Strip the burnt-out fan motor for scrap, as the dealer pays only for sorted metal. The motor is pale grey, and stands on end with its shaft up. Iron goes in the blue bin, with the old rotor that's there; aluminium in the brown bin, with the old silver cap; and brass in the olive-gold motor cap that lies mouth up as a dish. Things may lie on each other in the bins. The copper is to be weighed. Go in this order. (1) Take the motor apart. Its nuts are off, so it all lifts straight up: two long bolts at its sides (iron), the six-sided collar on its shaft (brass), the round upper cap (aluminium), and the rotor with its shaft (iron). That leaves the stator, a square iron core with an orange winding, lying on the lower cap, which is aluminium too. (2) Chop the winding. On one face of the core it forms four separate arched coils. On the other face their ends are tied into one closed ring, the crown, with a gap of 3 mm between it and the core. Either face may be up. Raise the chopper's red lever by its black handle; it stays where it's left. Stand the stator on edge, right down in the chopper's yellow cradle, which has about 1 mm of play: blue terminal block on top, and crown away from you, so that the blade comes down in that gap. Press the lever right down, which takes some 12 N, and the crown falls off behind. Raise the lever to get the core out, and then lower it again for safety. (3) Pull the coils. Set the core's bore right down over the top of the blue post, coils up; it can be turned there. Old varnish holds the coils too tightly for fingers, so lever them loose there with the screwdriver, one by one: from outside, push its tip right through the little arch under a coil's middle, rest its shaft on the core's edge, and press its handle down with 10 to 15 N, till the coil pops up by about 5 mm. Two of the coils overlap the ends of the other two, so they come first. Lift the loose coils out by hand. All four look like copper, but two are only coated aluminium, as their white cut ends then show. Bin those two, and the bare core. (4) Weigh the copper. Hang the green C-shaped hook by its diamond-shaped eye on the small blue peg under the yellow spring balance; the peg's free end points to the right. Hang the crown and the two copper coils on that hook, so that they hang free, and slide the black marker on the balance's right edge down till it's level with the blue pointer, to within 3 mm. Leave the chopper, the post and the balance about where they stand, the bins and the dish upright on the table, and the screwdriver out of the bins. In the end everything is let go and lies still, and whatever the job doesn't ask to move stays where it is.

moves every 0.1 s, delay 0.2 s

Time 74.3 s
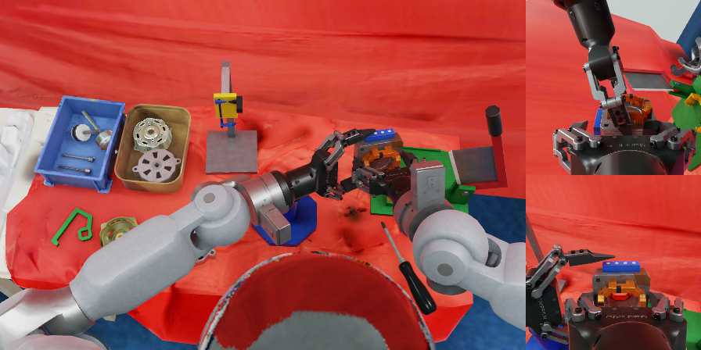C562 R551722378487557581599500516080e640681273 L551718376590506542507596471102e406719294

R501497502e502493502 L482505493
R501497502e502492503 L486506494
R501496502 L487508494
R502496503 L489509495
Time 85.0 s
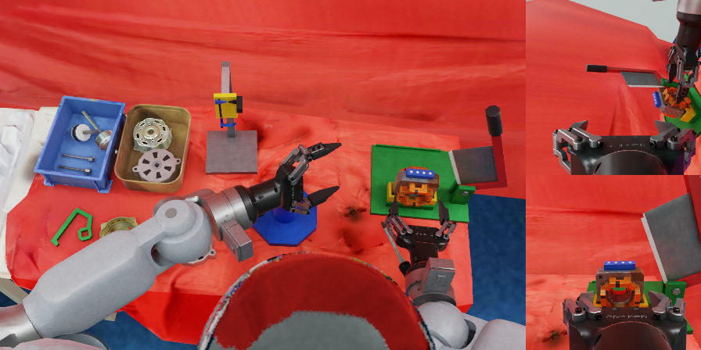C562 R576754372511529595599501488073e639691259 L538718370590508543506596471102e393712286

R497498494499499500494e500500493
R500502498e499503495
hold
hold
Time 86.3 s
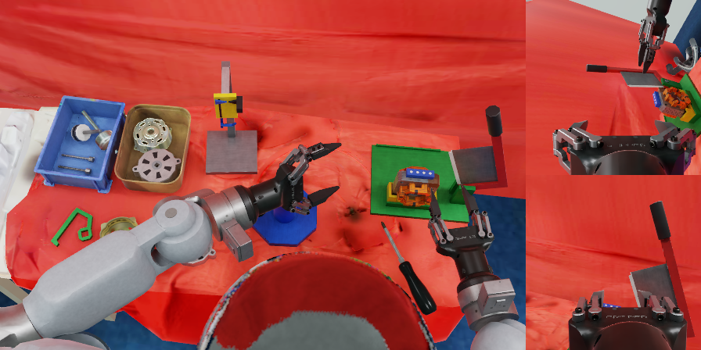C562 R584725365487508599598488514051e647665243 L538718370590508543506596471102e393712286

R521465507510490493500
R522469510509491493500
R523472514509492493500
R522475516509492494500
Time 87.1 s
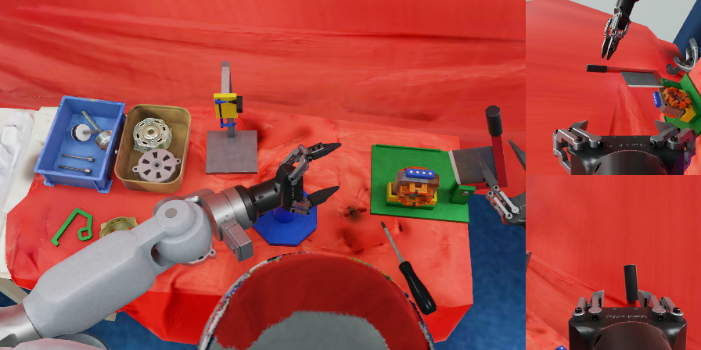C562 R596704371462490592589468533051e647652237 L538718370590508543506596471102e393712286

R506495506502499499500
R505495506
R505495506502499499500
R504495505
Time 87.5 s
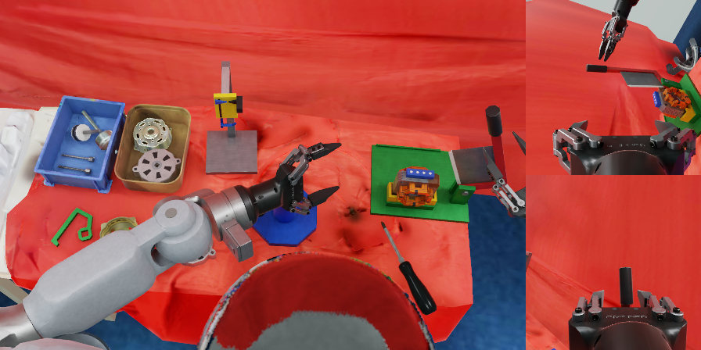C562 R597703374460489591587466534051e647654238 L538718370590508543506596471102e393712286

R504496504502499500500
R503497503
R503499502
R502498502
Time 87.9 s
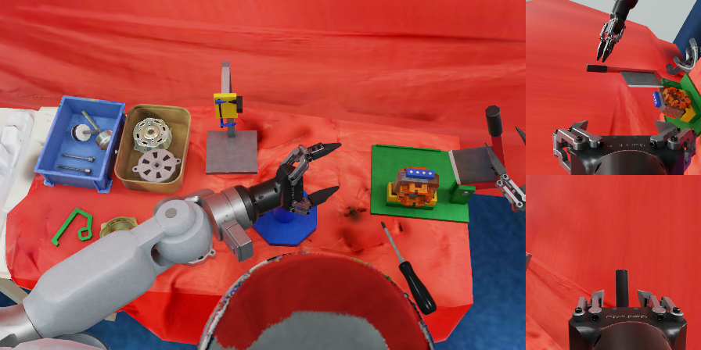C562 R598702375458487590587465536051e648655238 L538718370590508543506595471102e393712286

R501498501
R501498501
R501498501
R501498501
R501498501
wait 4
L493502501498499501500e496497497
L478507503491495501500e487491490
L462512502484492502500e477482482
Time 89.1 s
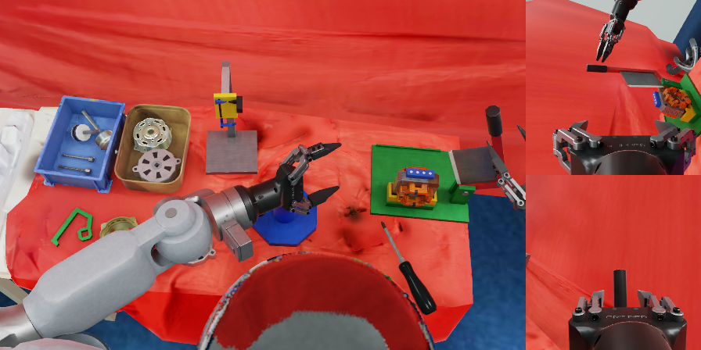C562 R599701375458487590587465535051e648655239 L537719370590509543505595470102e391711285

L456515494480492503500e472475478
L459513486480493504500e473472479
L469511481483495504500e478474484
L483505484489498502500e486483490
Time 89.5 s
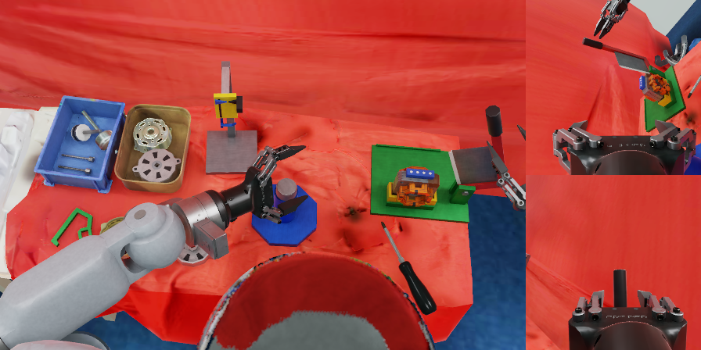C562 R599701375458487590587465535051e648655239 L520726369583526549507583444102e384704279

L494500492496499501500e495493496
L499498498
L501498499
hold
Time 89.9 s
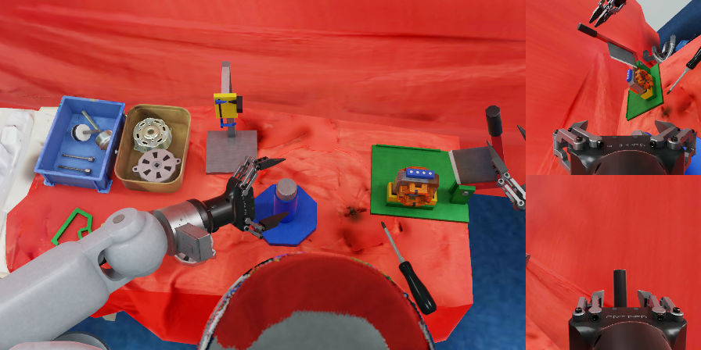C562 R599701375458487590587465535051e648655239 L515728365581532548507577437102e379699275

hold
L496504500498500500500e498497499
L485517501493498502500e495492498
L469535503486495505500e490485496
L455547502480492506500e487478494
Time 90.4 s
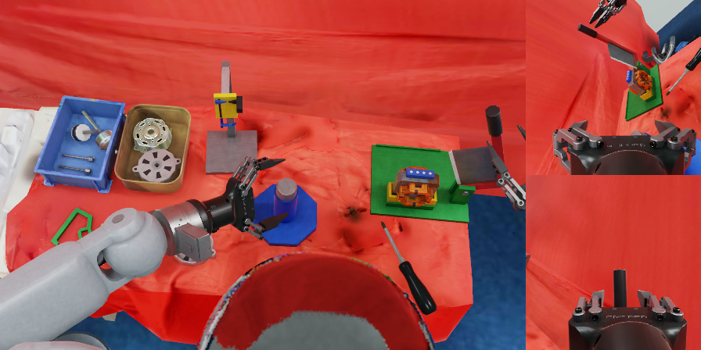C562 R599701375458487590587465535051e648655239 L513730365581535548507574433102e378696275

L444552499476490507500e484472494
L438553494474489508500e484468495
L436547490473488507500e485466497
L439539486473488506500e487465499
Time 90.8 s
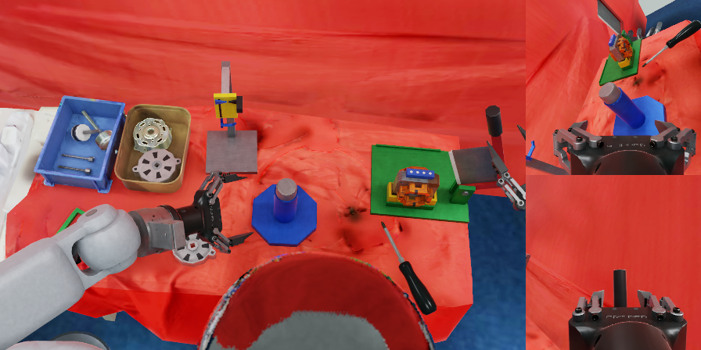C562 R599701375458487590587465535051e648655239 L492751363571558541512548413102e373686273

L444530485475489505500e489466502
L453520485478490504500e491469503
L462512487482491503500e494474504
L474506490486493501500e496480503
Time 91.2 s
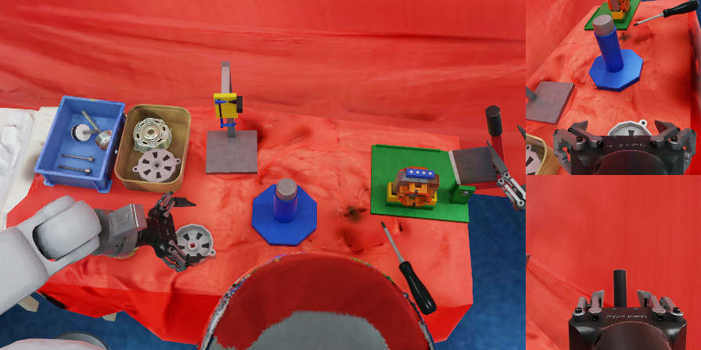C562 R599701375458487590587465535051e648655239 L470764356561575526525513404102e368673273

L484504494492496501500e498488503
L492502499e499495501
hold
hold
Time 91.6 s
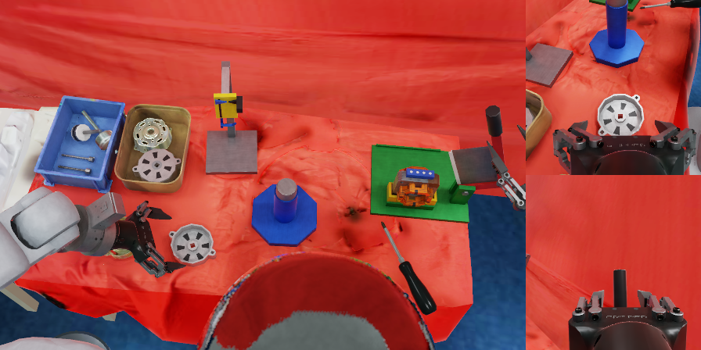C562 R599701375458487590587465535051e648655239 L463765353559579520531501405102e367668274

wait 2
L505508502
L511515503
L514516503500499499500
L512513505
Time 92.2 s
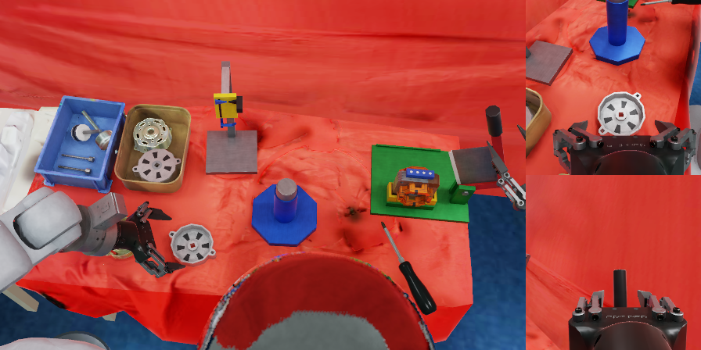C562 R599701375458487590587465535051e648655239 L465769353558579520531501405102e368673274

L510512505
L509510504
L504505502500499500460e502504504
L501501501500499500460e500498504
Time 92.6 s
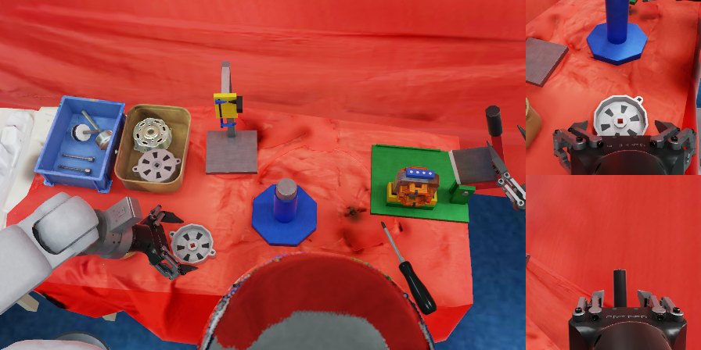C562 R599701375458487590587465535051e648655239 L469774355558579520532501405102e371682273

L500499502500500500460
L502499501500501499460
L501499501501500499460
L501499501501500500460
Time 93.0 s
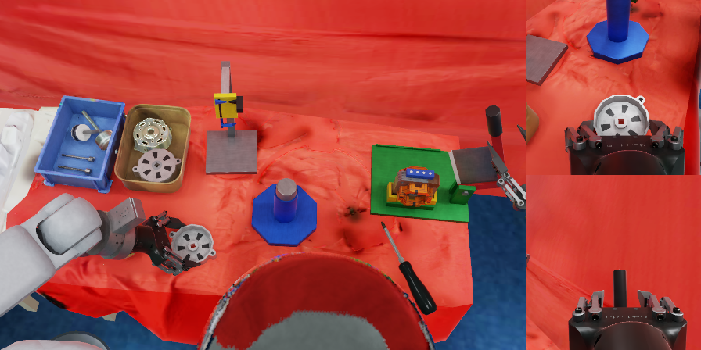C562 R599701375458487590587465535051e648655239 L469774355558579520533500405082e371682274

L501489500
L501479500
L503461501
L503451499
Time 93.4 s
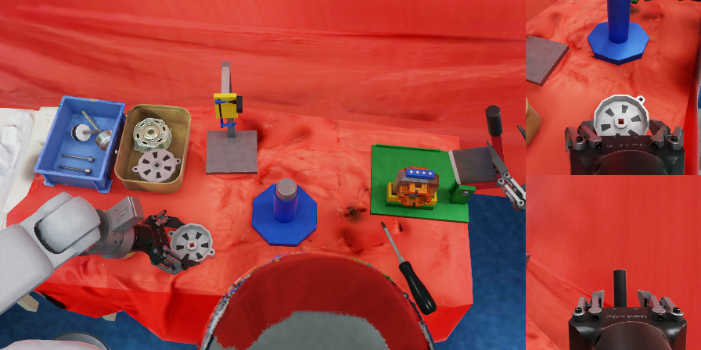C562 R599701375458487590587465535051e648655239 L468771355558579521533500406082e370678274

L503445501
L503447499e493427517
L503447499e503393529
L500448499
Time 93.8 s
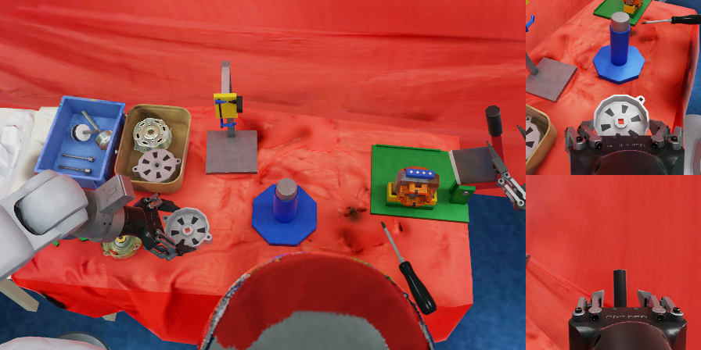C562 R599701375458487590587465535051e648655239 L469749355559578521534499406082e367658278

L501472497
L501493498
L501501498
L502499500
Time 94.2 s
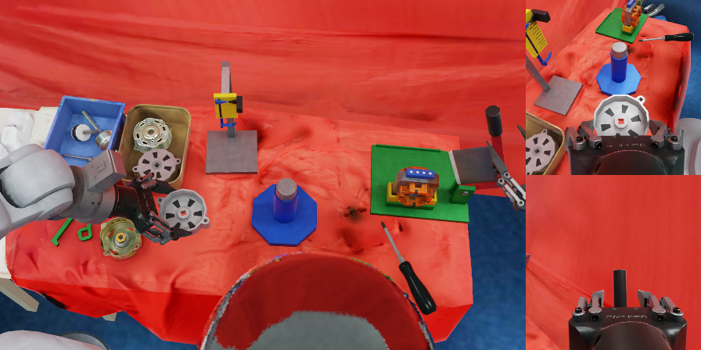C562 R599701375458487590587465535051e648655239 L468737355558579521533501406082e369632283

L502499500
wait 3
L499500503500499500490e501498501
L494503513499494499490e503494506
L486506528499489499490e506490512
L478511541500484500490e508487518
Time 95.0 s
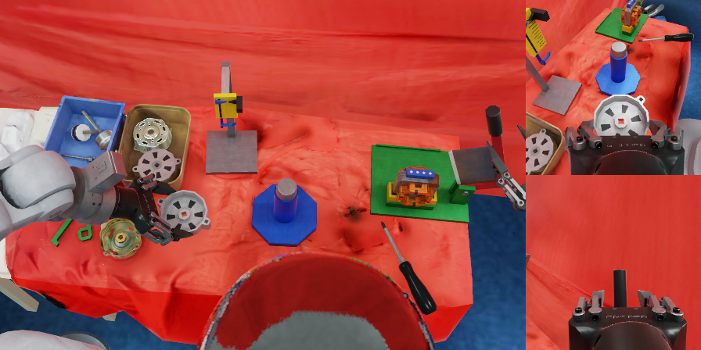C562 R599701375458487590587465535051e648655239 L468737357558578522536499407082e370631285

L474514551501481500490e511487525
L472519554500479501490e514489531
L471522556500478501490e516493535
L473524553501479501490e517498536
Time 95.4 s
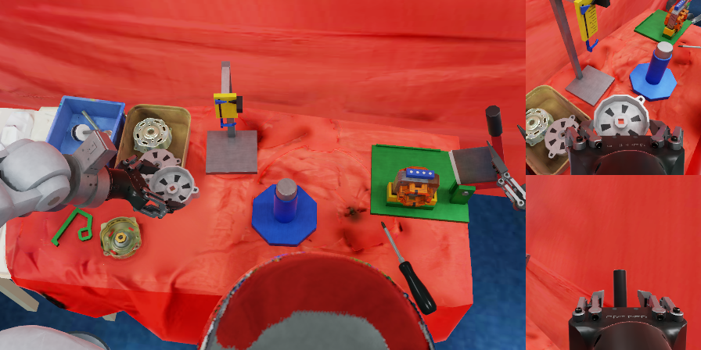C562 R599701375458487590587465535051e648655239 L459743376551578537560499420082e374627294

L475525547500480502490e516503534
L480524537500483502490e515507530
L486519528500487501490e512507523
L492513515500493501490e507506514
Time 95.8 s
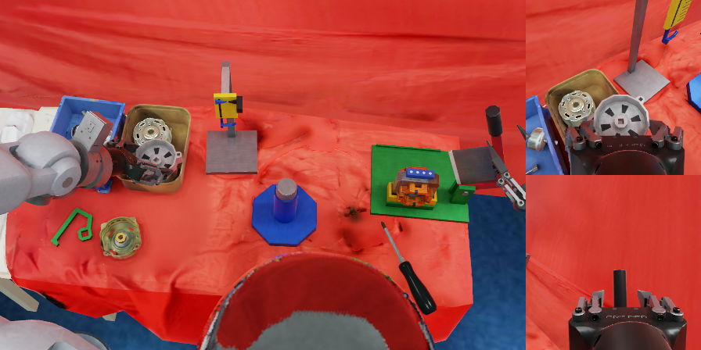C562 R599701375458487590587465535051e648655239 L449752395537578550581500441082e380627307

L496504508e503502505
L499500503
L499499502
hold
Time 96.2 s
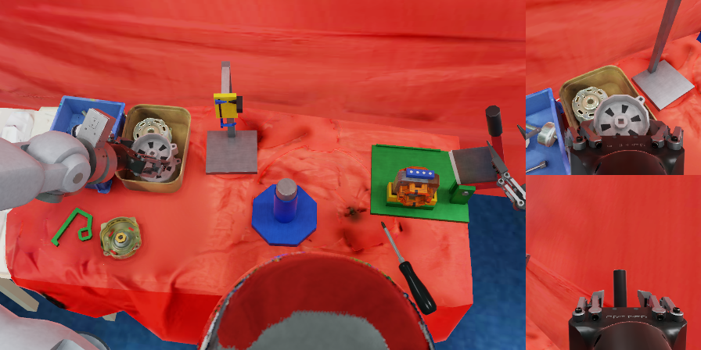C562 R599701375458487590587465535051e648655239 L447756398533579552584500446082e382629312

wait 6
L501511501
L501522501
L498524499
L498518500
L500509501500500500514
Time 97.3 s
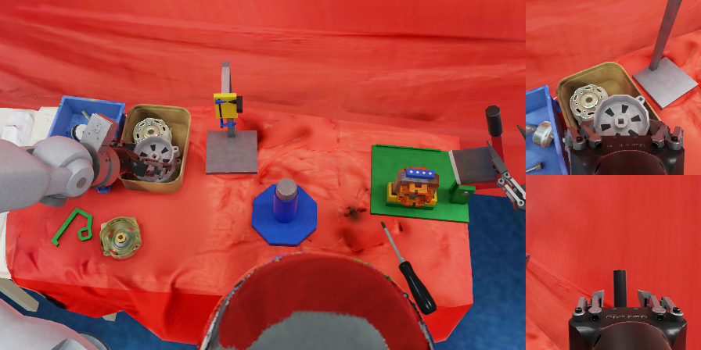C562 R599701375458487590587465535051e648655239 L447762399533579552584500446082e384631315

L500504499500500500511
L500501500500500500509
L499502498
L499502498
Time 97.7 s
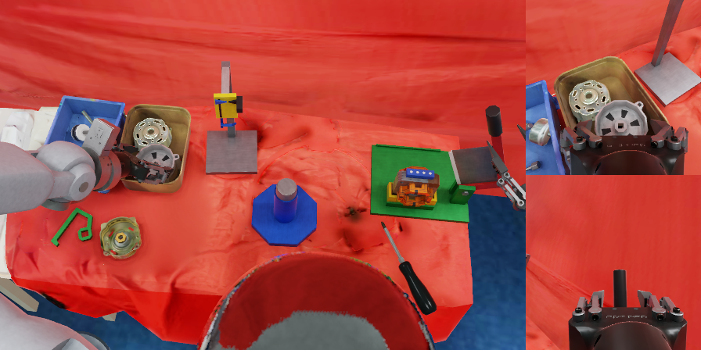C562 R599701375458487590587465535051e648655239 L448764399533578553584501446092e385632317

L500502498
L500502498
L500490498
L499477498
L501459499500500499460
L502451497500500499460
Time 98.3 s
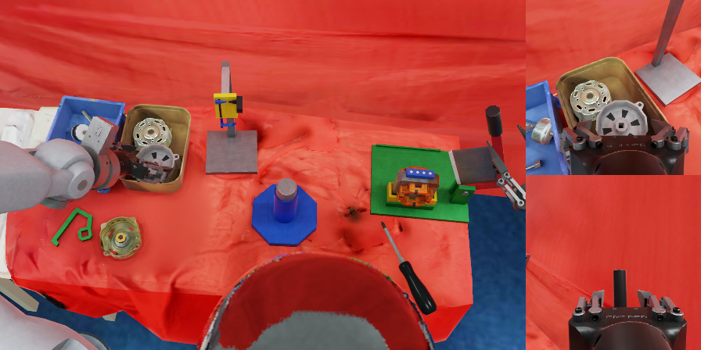C562 R599701375458487590587465535051e648655239 L447759399533579553584501446092e383630314

L503469498500500499460
L503492497500500500460
L500503496499500501460
L501501497499500500463
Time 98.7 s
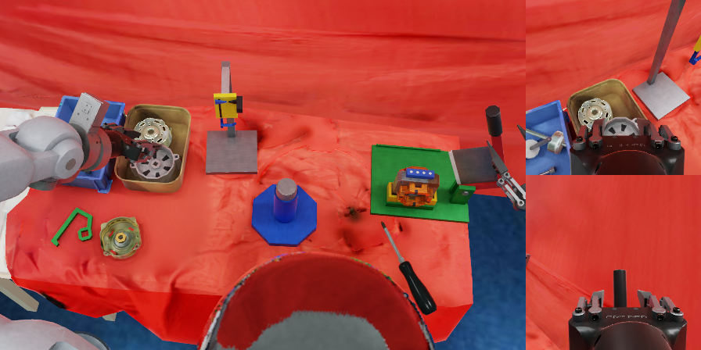C562 R599701375458487590587465535051e648655239 L447747399533578553584501446038e379626306

L501501498499500500478
L501501499500500500493
hold
L500502498
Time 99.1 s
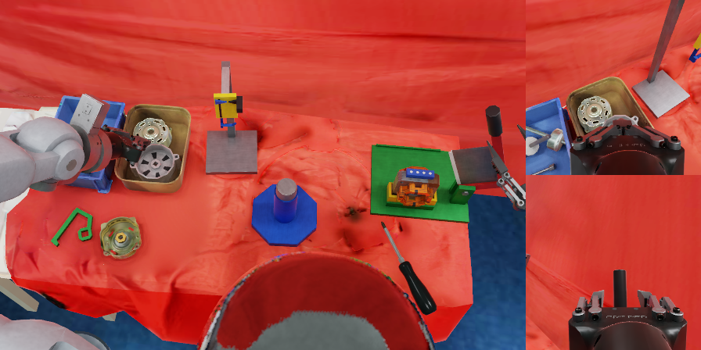C562 R599701375458487590587465535051e648655239 L447746399533578553585500447000e380626306

L500502497
L500502497
L500502498
L500501498
L500501498
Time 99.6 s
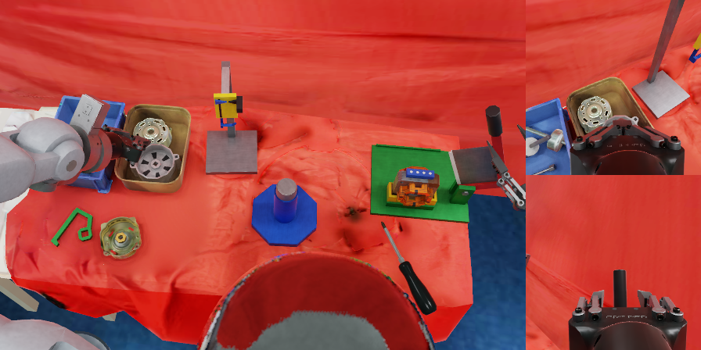C562 R599701375458487590587465535051e648656239 L447747399533578553585501447000e379626306

L500501498
R496500509500500500495 L500502498
R492499518500500500495 L500502498
R490496522500500500493
R491496522500500499495
R495497513500500500460
R499498504500500500460
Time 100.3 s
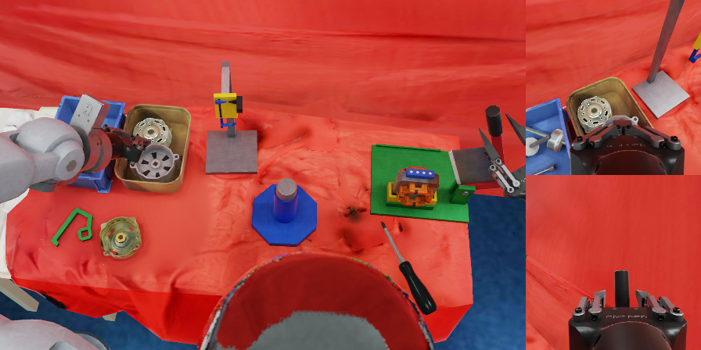C562 R595701383458488590587465535043e648659242 L447747399533578553584501447000e379626306

R501501501500500499470
R500501500500500499478
R500501500500500500478
R500501500500500500478
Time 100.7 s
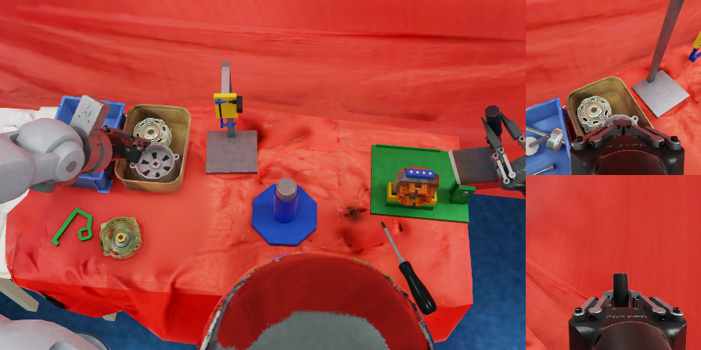C562 R594700384458487590587465535024e648661243 L447747399533578553584501446000e379626306

R486504501499500493490
R472507503498500486490
R466510504498500484490
R466511503498500484490
R467514503497500484490
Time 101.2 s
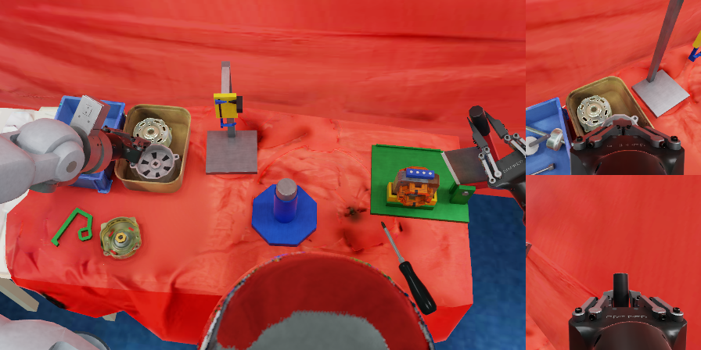C562 R585702385457495590580451535024e648661244 L447747399533578553584501446000e379626306

R468515503497500484490
R469517503498500484490
R470519503498500484490e497520510
R472521503497500484490e496522511
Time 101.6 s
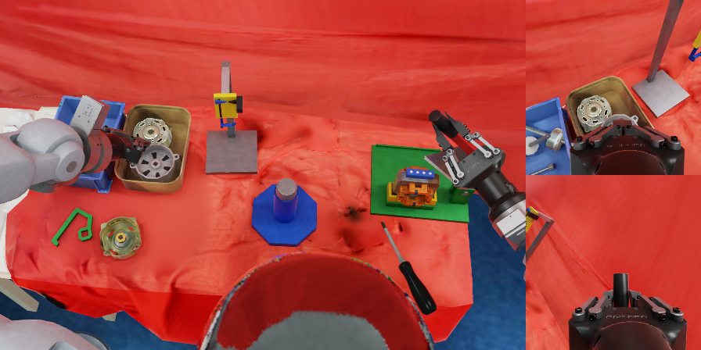C562 R572708387458508590566434537024e647666248 L447747399533578553584501446000e379626306

R473522502497500485490
R477521502498500486490
R481519502498500488490
R484518501499500489490
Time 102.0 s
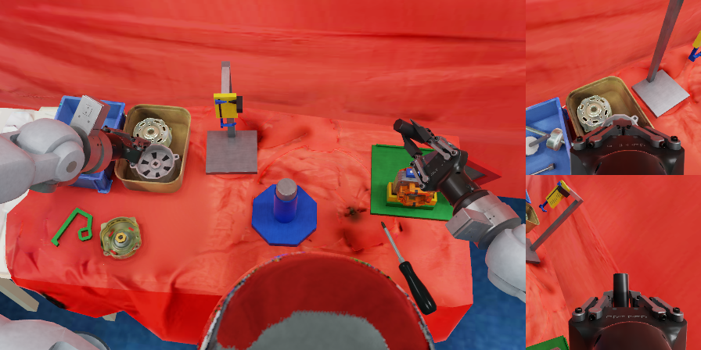C562 R561716388461520590549422539024e646673253 L447747399533578553584501446000e379626306

R486517501499500490490
R487518501498500490490
R487519501498500490490
R488519501498500490490
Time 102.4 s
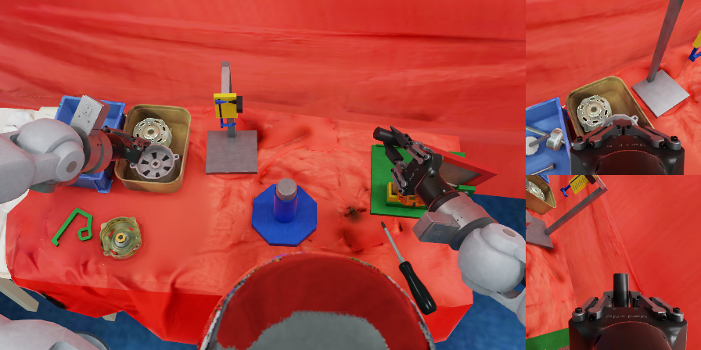C562 R555723389465527590537416540024e644679259 L447747399533578553584501446000e379626306

R487522500498500491490
R487524499497500491490
R487526498497499490490
R488527498497499490490e490517512
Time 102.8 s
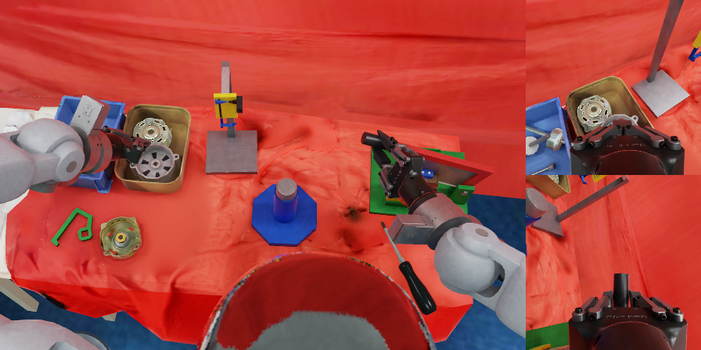C562 R551729390470532590525411539024e641684265 L447747399533578553584501446000e379626306

R489528498497499490490e490518512
R490527498496500492490
R492526497496500493490
R494522497497500494490
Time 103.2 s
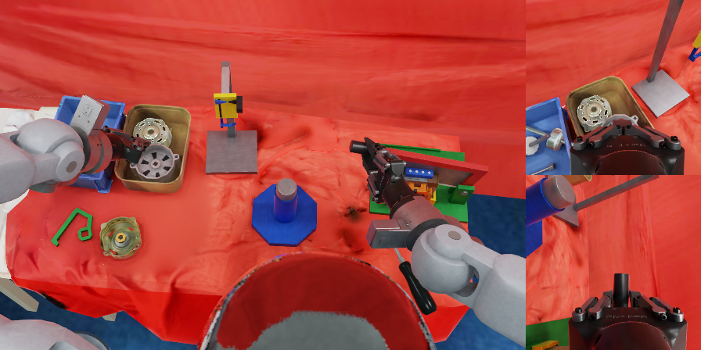C562 R547736390475537590512409540024e638689270 L447747399533578553584501446000e379626306

R495520496497500496490
R497519496497499497490
R497519496497499498490
R498518496497500498490e495511496
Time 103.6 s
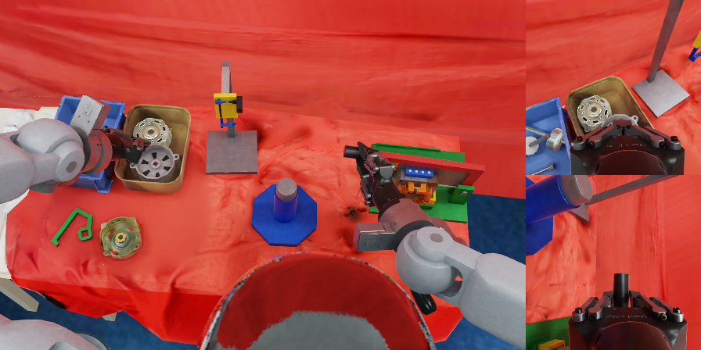C562 R546740391478539590506409541024e635692273 L447747399533578553584501446000e379626306

R499517496497500499490e495513493
R500517496
R500518495
R501519495
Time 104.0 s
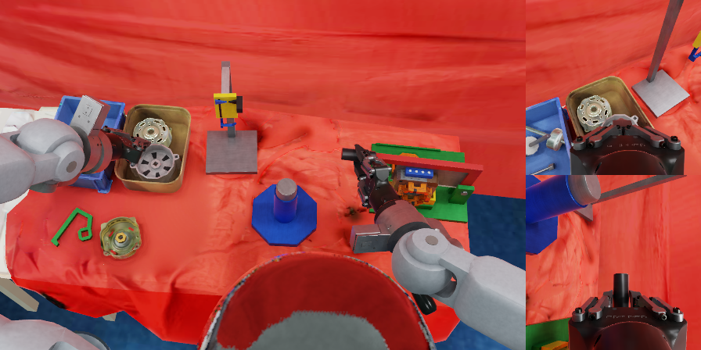C562 R545742391478539589505409541024e634695272 L447747399533578553584501446000e379626306

R501517495497500500490
R502516495497500499490e498506495
R502515495497500499490e498505495
R502515495496501500490
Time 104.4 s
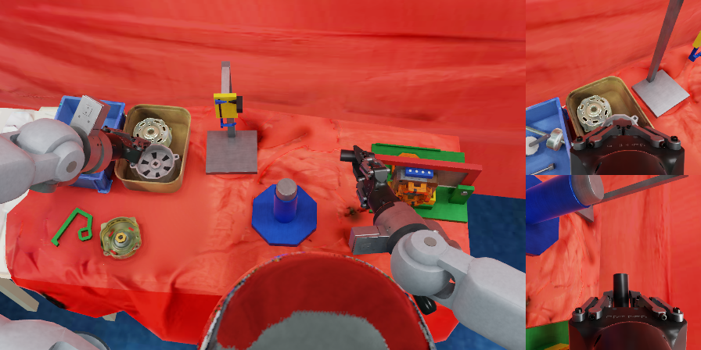C562 R545743391477538590505409540024e634696272 L447747399533578553584501446000e379626306

R502514495496501500490
R502514495496500500490
R502514495496500500490
R503514495496500499490
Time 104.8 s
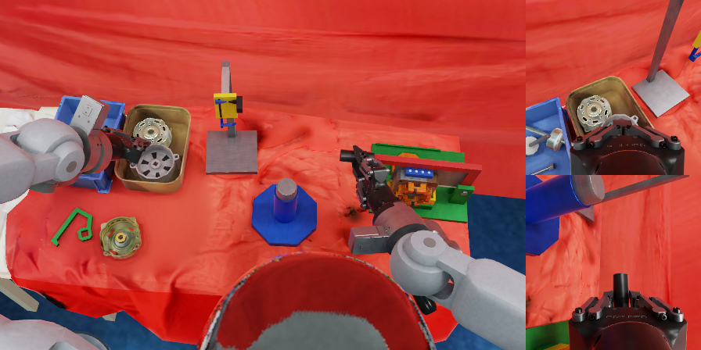C562 R545743391477538590505409540024e633697271 L447747399533578553584501446000e379626306

R503514495497500499490
R502514495497501499490
R502514495497501499490
R503514495497500500490
